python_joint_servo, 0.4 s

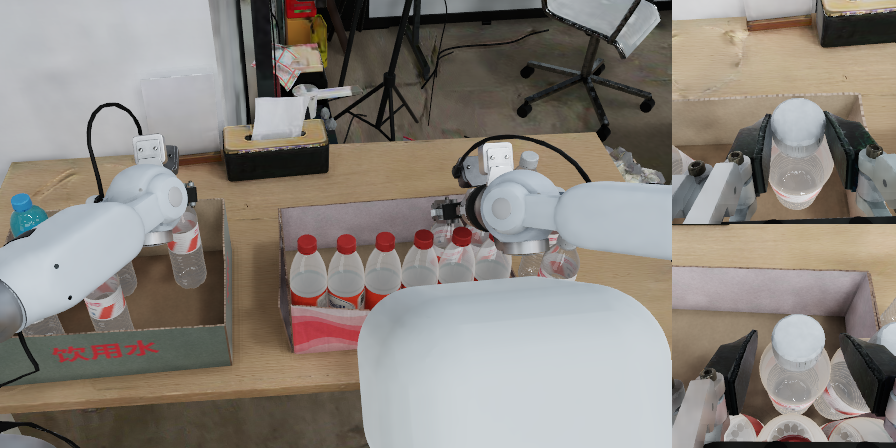R joints 67 51 -104 101 143 -9 43, 669 -175 219, 75 3 -66, 4 -100 -1, 51. L joints -52 -45 92 -81 -128 20 -33, 766 288 213, 78 2 -62, 2 -100 0, 32. Camera -178 116 986, 73 -8 -67, -11 -99 0
right.servo_j([1.162, 0.888, -1.820, 1.769, 2.504, -0.159, 0.745])
right.gripper.move(0.051)
left.servo_j([-0.908, -0.782, 1.601, -1.411, -2.233, 0.347, -0.568])
left.gripper.move(0.032)

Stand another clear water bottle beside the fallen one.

right.servo_j([1.185, 0.850, -1.792, 1.803, 2.516, -0.208, 0.786])
right.gripper.move(0.053)
left.servo_j([-1.007, -0.769, 1.574, -1.414, -2.283, 0.449, -0.605])
left.gripper.move(0.000)
